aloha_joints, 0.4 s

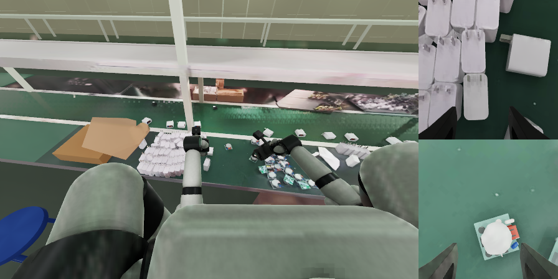R joints -4 37 -14 -108 7 55 -31, 539 -210 71, 42 30 -86, 59 -81 1, 49. L joints 16 -10 -10 -122 -11 77 6, 526 121 105, 56 2 -83, 5 -100 2, 41. Torso joints 680. Base. Camera 62 59 669, 70 0 -72, 1 -100 0
[0.287, -0.183, -0.168, -2.134, -0.187, 1.340, 0.108, 0.45, -0.065, 0.654, -0.249, -1.891, 0.120, 0.965, -0.542, 0.54, 0.680, 0.000, 0.000, 0.000]

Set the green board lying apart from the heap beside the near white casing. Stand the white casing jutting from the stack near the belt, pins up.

[0.287, -0.190, -0.160, -2.132, -0.177, 1.327, 0.129, 0.47, -0.062, 0.689, -0.245, -1.903, 0.123, 0.954, -0.570, 0.56, 0.680, 0.000, 0.000, 0.000]
